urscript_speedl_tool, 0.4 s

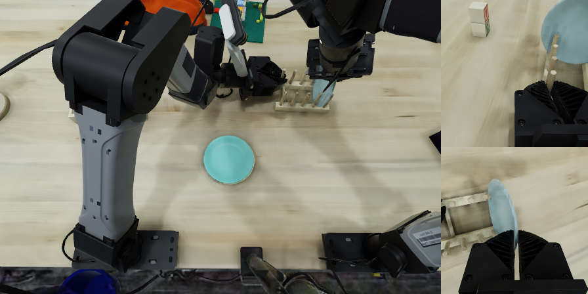R 238 413 320, 40 86 32, 91 -34 -22, 4. L 148 489 374, 97 21 15, 16 -3 -99, 7. Camera 530, -1 93 36, 100 1 0

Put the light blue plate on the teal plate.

speedl(in_tool([0.038, 0.053, -0.119, 0.00, -0.01, 0.00]), a=5) # right
rq_move(255) # right
speedl(in_tool([0.000, 0.000, 0.000, 0.00, 0.00, 0.00]), a=5) # left
rq_move(255) # left
